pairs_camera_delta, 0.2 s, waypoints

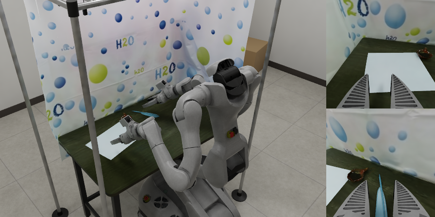R -107 -37 2071, -76 31 57, 36 -52 77, 70. L -256 172 1745, -59 26 76, 63 -44 64, 59. Camera 1233, 0 -83 -56

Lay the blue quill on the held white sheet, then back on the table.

R: position x=+4 y=+1 z=-2 rotation rx=+0.1 ry=+0.0 rz=+0.0 grip=+2 | L: position x=+0 y=+0 z=+0 rotation rx=-0.1 ry=+0.0 rz=+0.0 grip=+1
